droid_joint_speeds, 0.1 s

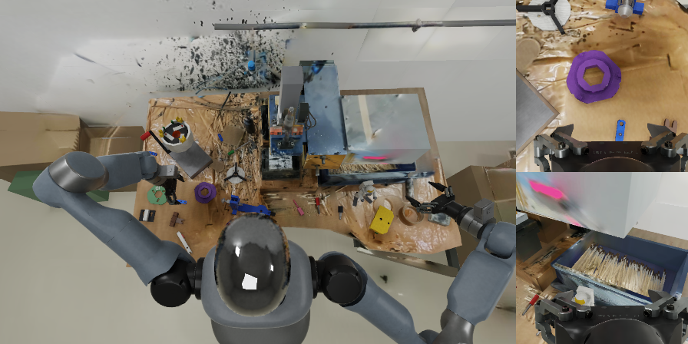R joints -120 39 108 93 37 -24 -76, 294 -572 282, 70 40 -60, 49 -87 -2, 103. L joints 107 52 -25 -104 -57 -7 31, 358 326 65, -5 -23 -97, -100 4 5, 102. Camera -16 -15 1283, 36 1 -93, -1 -100 -1

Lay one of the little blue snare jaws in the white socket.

[0.00, 0.00, 0.00, 0.00, 0.00, 0.00, 0.00, 0.00, -0.02, -0.13, 0.12, 0.17, 0.20, -0.34, 0.16, 0.00]
